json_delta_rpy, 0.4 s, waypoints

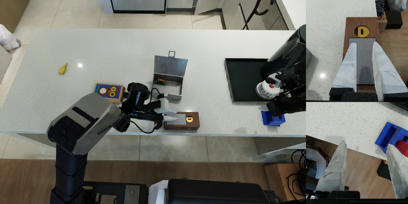R 336 -321 142, 26 5 -96, 38 -92 5, 46. L 308 6 84, 3 -94 -34, -100 -3 -1, 17. Camera 72 74 691, 43 2 -90, 4 -100 0

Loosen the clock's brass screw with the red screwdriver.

{"right": {"position": {"x": 6.1, "y": -71.7, "z": -5.2}, "rotation": {"roll": 3.4, "pitch": -2.8, "yaw": -19.6}}, "left": {"position": {"x": 0.0, "y": 0.0, "z": -0.2}, "rotation": {"roll": 0.0, "pitch": 0.0, "yaw": 0.1}, "grip": 0.16}}
